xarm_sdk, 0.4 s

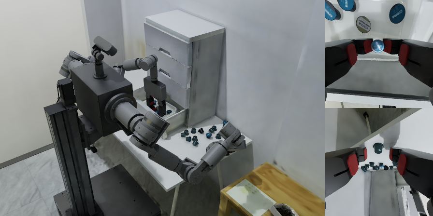R 558 -327 31, 34 57 -75, -85 52 1, 90. L 468 188 40, 7 1 -100, 7 -100 -1, 3. Camera -550 -1267 1316, 49 67 -56, 81 -59 0
right.set_servo_cartesian([557.9, -326.9, 30.6, 179.1, 41.6, -122.2])
right.set_gripper_position(718)
left.set_servo_cartesian([468.4, 188.4, 39.8, -179.6, -4.1, 4.0])
left.set_gripper_position(24)

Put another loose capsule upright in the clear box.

right.set_servo_cartesian([558.7, -325.4, 28.4, 179.2, 41.6, -122.2])
right.set_gripper_position(599)
left.set_servo_cartesian([510.4, 196.4, 43.5, -179.6, -7.0, 4.3])
left.set_gripper_position(0)
